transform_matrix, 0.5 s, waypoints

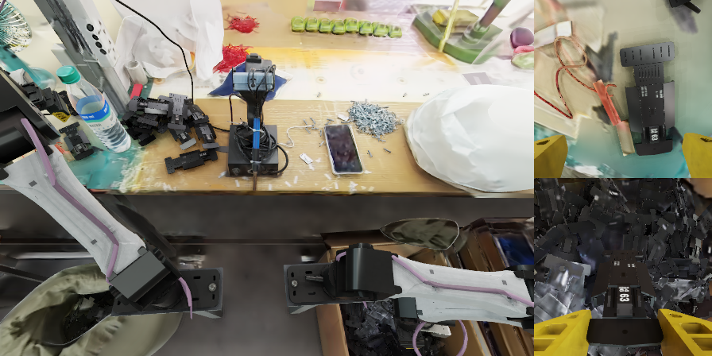R -105 -454 405, -33 -37 -87, -94 18 28, 43. L 359 481 823, 13 5 -99, 49 -87 2, 74. Camera -78 -5 1272, 52 -5 -85, -5 -100 3
right matrix: -0.052 -0.942 -0.333 -0.105 -0.913 0.180 -0.365 -0.454 0.404 0.285 -0.869 0.405; gripper: 0.043
left matrix: 0.862 0.491 0.130 0.359 0.489 -0.871 0.048 0.481 0.137 0.022 -0.990 0.823; gripper: 0.074

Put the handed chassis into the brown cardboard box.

right matrix: -0.037 -0.900 -0.435 -0.124 -0.891 0.226 -0.393 -0.448 0.452 0.373 -0.810 0.377; gripper: 0.082
left matrix: 0.861 0.490 0.133 0.359 0.488 -0.871 0.051 0.482 0.141 0.021 -0.990 0.824
